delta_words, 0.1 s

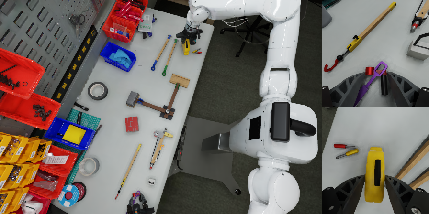R 159 901 657, -4 99 12, -98 -2 -20, 31. L -119 951 -207, -22 78 59, 97 11 22, 40. Camera 966, 0 96 27, 100 0 0

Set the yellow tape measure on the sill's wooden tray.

R up 9 near 1 close 21 L up 1 tipaway 0 close 11
